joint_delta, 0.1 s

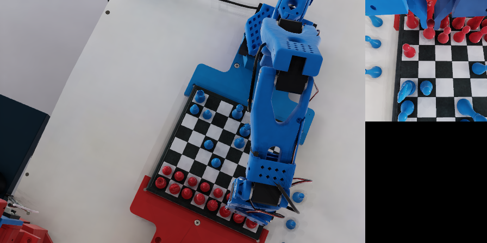R joints -12 43 -15 63 79, 245 61 51, 0 0 -100, -5 -100 0, 4. Camera 335 -12 725, -24 -10 -97, -40 92 0

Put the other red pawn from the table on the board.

R496520503478501496
